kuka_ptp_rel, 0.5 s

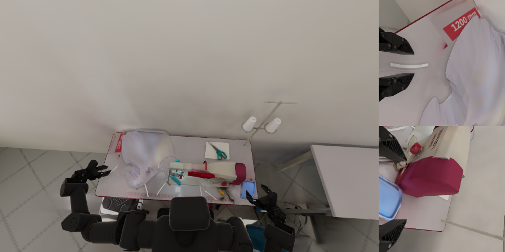R joints 51 -13 -59 -140 -24 37 56, 263 -432 204, 75 31 -59, 38 -93 -1, 108. L joints 5 63 7 -53 15 -1 -68, 348 632 55, 43 -36 -83, -64 -77 0, 41. Camera 79 4 1325, 48 1 -88, 5 -100 2

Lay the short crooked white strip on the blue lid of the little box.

L: PTP_REL {A1 -5.57, A2 -3.07, A3 -4.11, A4 3.53, A5 -3.27, A6 -1.42, A7 1.02}
L: GRIP(26.9)
